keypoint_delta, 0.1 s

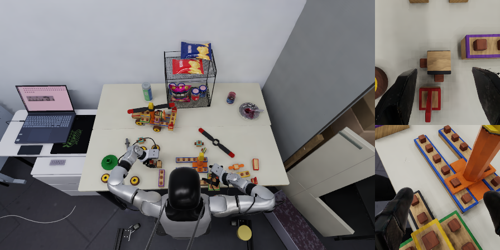R 133 1081 363, -72 57 40, 48 0 87, 70. L -166 1099 433, 54 84 -2, -1 -1 -100, 56. Camera 1169, 1 85 53, 100 -2 0

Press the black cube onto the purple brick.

R500500500497500496502500503 L504502506492506500491504509
